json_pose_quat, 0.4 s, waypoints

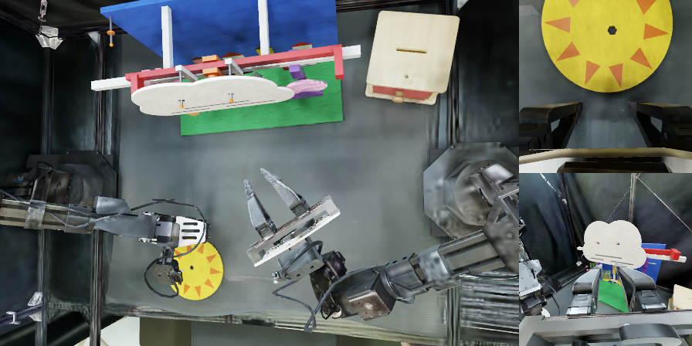R 17 -77 326, 82 54 17, 55 -83 0, 24. L -100 161 12, -17 1 -99, -2 100 1, 57. Camera 1 -209 875, 5 23 -97, 1 -97 -23
{"right": {"position": [0.017, -0.077, 0.326], "rotation": [0.222, -0.616, -0.185, -0.733], "gripper": 0.024}, "left": {"position": [-0.100, 0.161, 0.012], "rotation": [0.085, 0.009, -0.996, -0.004], "gripper": 0.057}}

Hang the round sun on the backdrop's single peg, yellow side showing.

{"right": {"position": [0.017, -0.077, 0.327], "rotation": [0.222, -0.616, -0.184, -0.733]}, "left": {"position": [-0.113, 0.160, 0.015], "rotation": [0.086, 0.008, -0.996, 0.001]}}
